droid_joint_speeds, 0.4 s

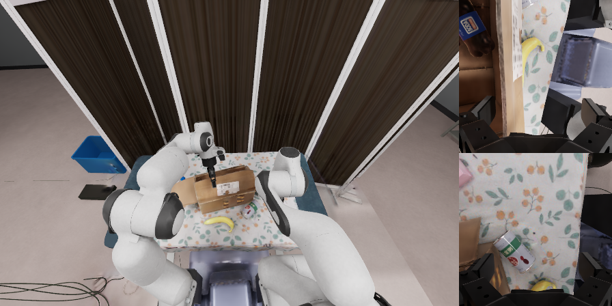R joints 1 -41 0 -154 0 112 44, 323 -245 314, -1 0 -100, -100 -2 1, 85. L joints -27 5 12 -112 -15 89 21, 419 66 295, -50 -12 -86, -83 -19 51, 85. Camera -105 -25 1141, 66 0 -76, -2 -100 -2

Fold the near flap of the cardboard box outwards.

[0.00, 0.00, 0.00, 0.00, 0.00, 0.00, 0.00, 0.00, -0.01, -0.33, -0.08, -0.35, 0.01, 0.04, -0.10, 0.00]
